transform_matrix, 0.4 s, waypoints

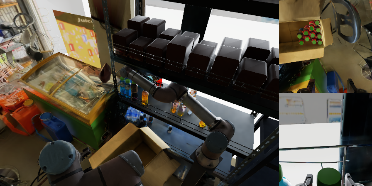R 757 -611 223, 19 -91 -37, -98 -19 -2, 59. L 313 387 418, 41 -5 -91, 5 100 -3, 57. Camera -67 361 1055, 56 -48 -67, -65 -76 0
right matrix: 0.049 -0.981 0.187 0.757 -0.365 -0.192 -0.911 -0.611 0.930 -0.023 -0.368 0.223; gripper: 0.059
left matrix: -0.909 0.048 0.414 0.313 0.031 0.998 -0.048 0.387 -0.415 -0.031 -0.909 0.418; gripper: 0.057

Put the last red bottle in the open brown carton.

right matrix: 0.045 -0.981 0.188 0.758 -0.367 -0.191 -0.910 -0.616 0.929 -0.028 -0.368 0.223; gripper: 0.000
left matrix: -0.909 0.048 0.414 0.313 0.031 0.998 -0.048 0.387 -0.416 -0.030 -0.909 0.418; gripper: 0.058
